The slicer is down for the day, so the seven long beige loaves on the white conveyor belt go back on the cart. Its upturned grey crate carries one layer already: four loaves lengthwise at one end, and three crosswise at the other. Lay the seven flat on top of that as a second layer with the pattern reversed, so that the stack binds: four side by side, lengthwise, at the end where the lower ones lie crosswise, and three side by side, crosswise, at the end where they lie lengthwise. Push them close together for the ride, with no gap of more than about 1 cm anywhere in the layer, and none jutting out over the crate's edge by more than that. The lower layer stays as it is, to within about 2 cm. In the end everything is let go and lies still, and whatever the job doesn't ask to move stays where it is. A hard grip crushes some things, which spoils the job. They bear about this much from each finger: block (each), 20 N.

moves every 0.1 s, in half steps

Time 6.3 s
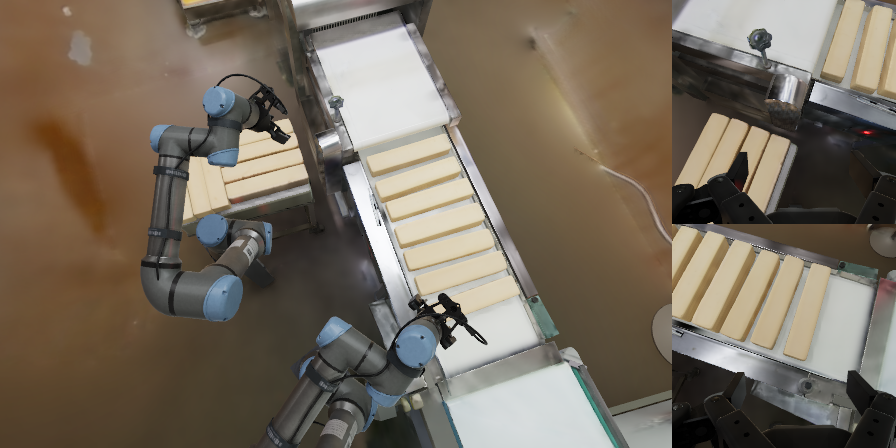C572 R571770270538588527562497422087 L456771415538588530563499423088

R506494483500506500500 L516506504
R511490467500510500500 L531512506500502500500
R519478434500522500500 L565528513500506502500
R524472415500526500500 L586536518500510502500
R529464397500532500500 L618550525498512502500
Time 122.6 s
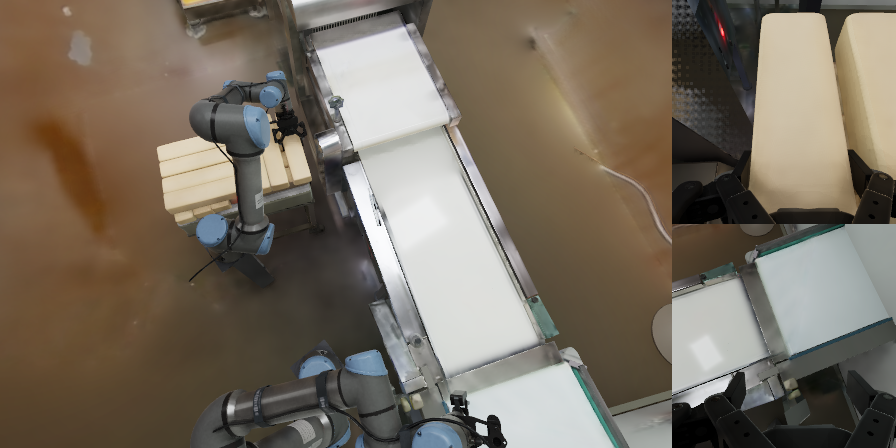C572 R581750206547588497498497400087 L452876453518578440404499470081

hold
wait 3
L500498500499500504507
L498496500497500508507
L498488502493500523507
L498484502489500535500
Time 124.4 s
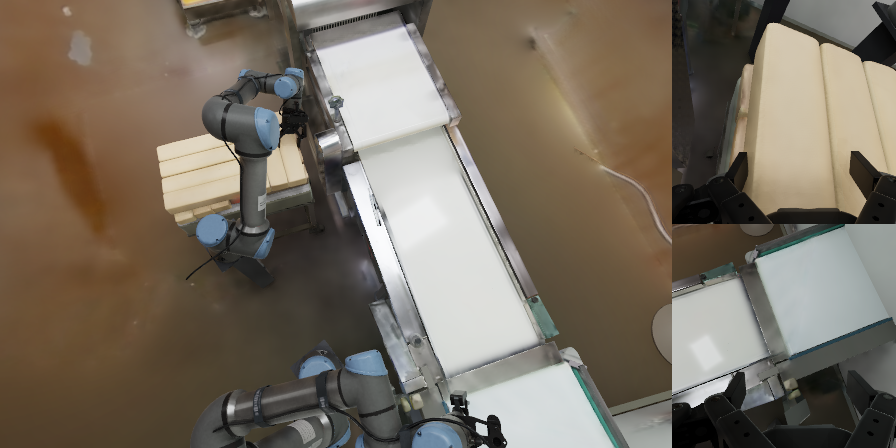C572 R581750206547588497498497400087 L447871451488571431413459473088

L496498501
L496498501
L496498501
L496498501
L496498501
L496498501
L500494502
L505490505
L505472505500500498500
L503456505503500494500
L500420502506500487500
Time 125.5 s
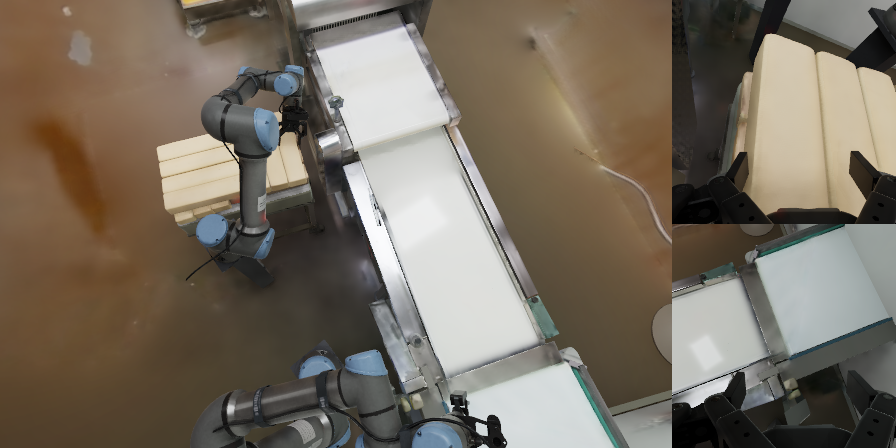C572 R581750206547588497498497400087 L447866451489571431412460473088

L497394504507500481500
L481364503512502475500
L467352505513502476500
L436350507521504479500
L416362506523504483500
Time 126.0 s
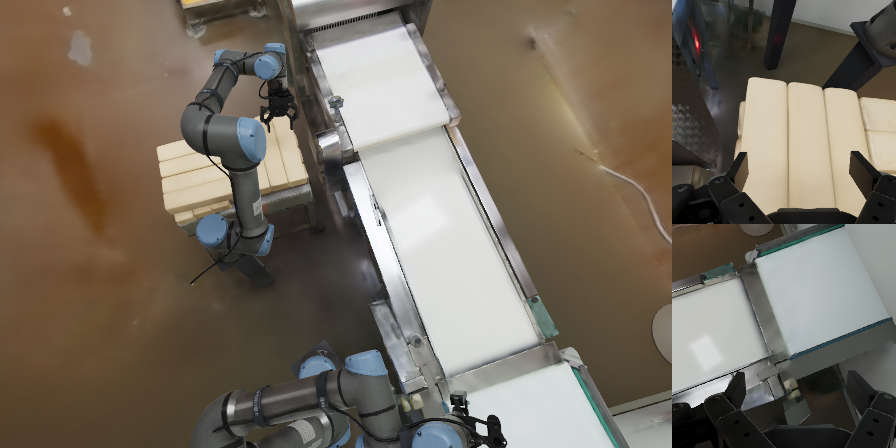C572 R581750206547588497498497400087 L440836452500579438407478472088

L390380509528504488500
L376392509529504492500
L366402507531502494500
L365402509531502494500
L366404507529502494500
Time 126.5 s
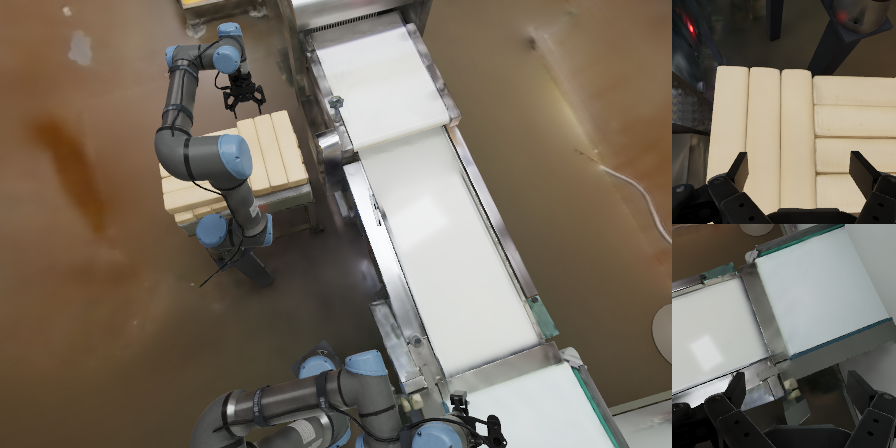C572 R581750206547588497498497400087 L412813454505590458405491470088

L365404509529502496500
L380416507527502496500
L394424509525500497500
L424444506519500497500
L445458504512500498500
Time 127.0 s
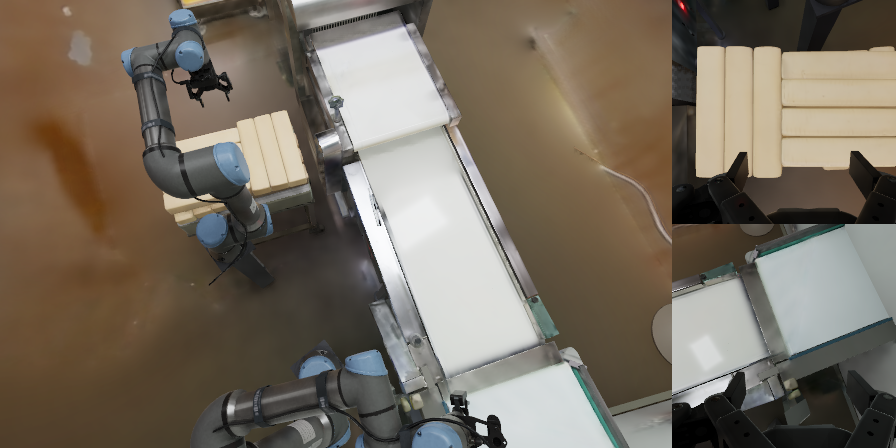C572 R581750206547588497498497400087 L389797455507596474405499470088

L473480502506500499500
L488490502
hold
hold
hold
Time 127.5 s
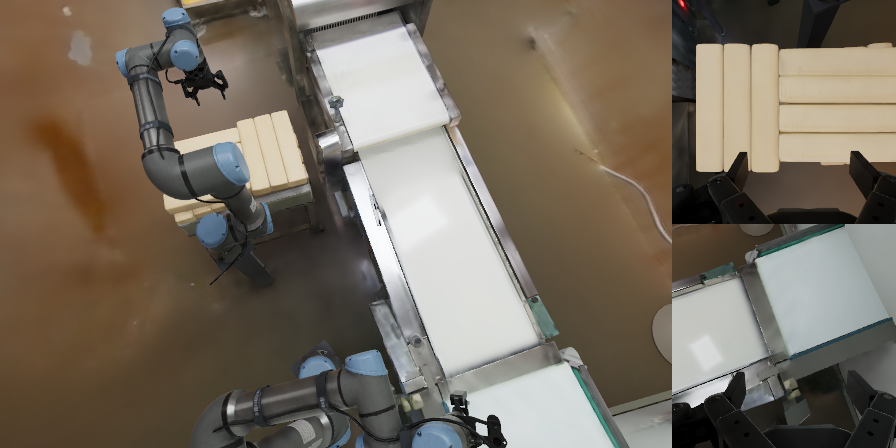C572 R581750206547588497498497400087 L387795456508597476405500470088

hold
hold
hold
hold
hold
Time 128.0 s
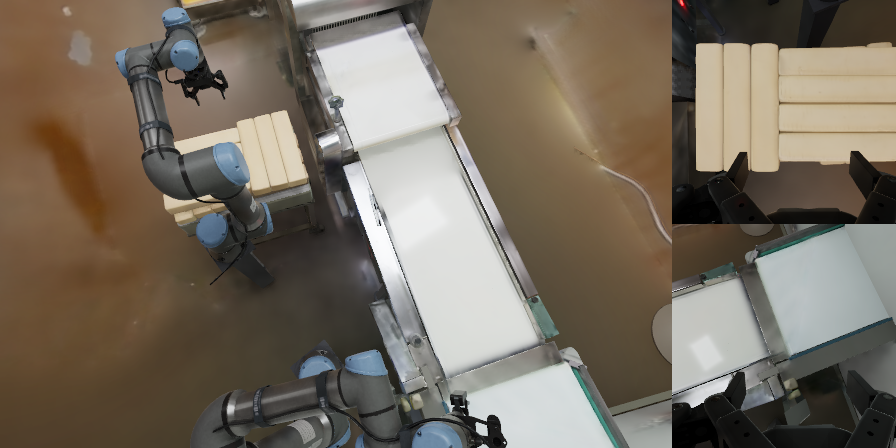C572 R581750206547588497498497400087 L387795456508597476405500470088

hold
hold
hold
hold
hold
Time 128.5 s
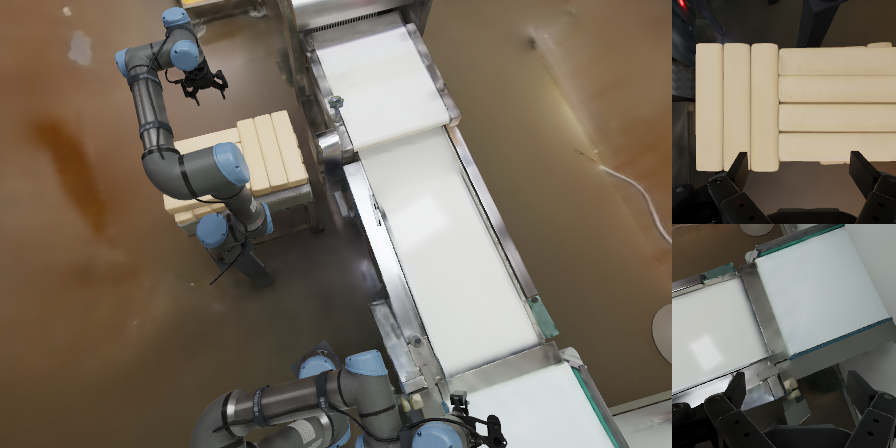C572 R581750206547588497498497400087 L387795456508597476405500470088

done
